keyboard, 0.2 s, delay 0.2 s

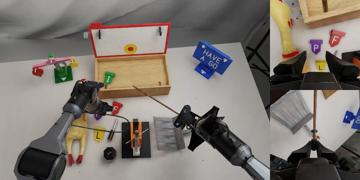R 236 741 201, 18 94 28, 54 -33 78, 14. L -164 837 302, 1 100 10, 99 0 -17, 58. Camera 899, 0 90 43, 100 0 0

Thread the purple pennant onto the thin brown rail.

R> d1 x14 L> x1
